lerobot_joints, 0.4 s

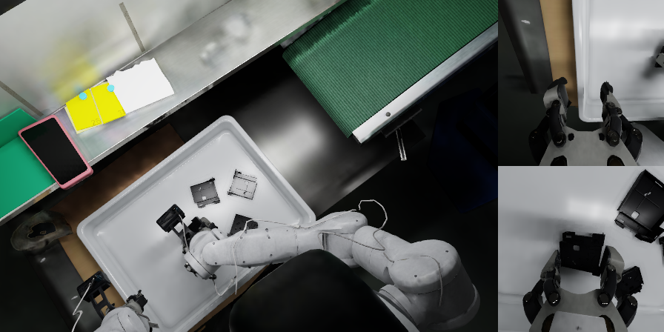R joints -55 -89 27 -81 -73 53 77, 370 63 30, 35 6 -94, 17 -99 0, 78. L joints 87 -37 -71 -125 43 41 -77, 315 296 115, 26 1 -97, 6 -100 0, 58. Camera 204 3 1305, 19 -13 -97, -58 -81 0
{"right_j1.pos": -55.0, "right_j2.pos": -89.2, "right_j3.pos": 27.0, "right_j4.pos": -81.1, "right_j5.pos": -72.7, "right_j6.pos": 52.6, "right_j7.pos": 76.7, "right_grip.pos": 65, "left_j1.pos": 86.8, "left_j2.pos": -36.7, "left_j3.pos": -71.1, "left_j4.pos": -124.7, "left_j5.pos": 43.2, "left_j6.pos": 40.6, "left_j7.pos": -77.2, "left_grip.pos": 49}

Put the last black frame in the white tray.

{"right_j1.pos": -56.8, "right_j2.pos": -91.0, "right_j3.pos": 29.0, "right_j4.pos": -79.2, "right_j5.pos": -74.2, "right_j6.pos": 50.9, "right_j7.pos": 75.6, "right_grip.pos": 31, "left_j1.pos": 86.8, "left_j2.pos": -36.7, "left_j3.pos": -71.1, "left_j4.pos": -124.7, "left_j5.pos": 43.2, "left_j6.pos": 40.6, "left_j7.pos": -77.2, "left_grip.pos": 50}
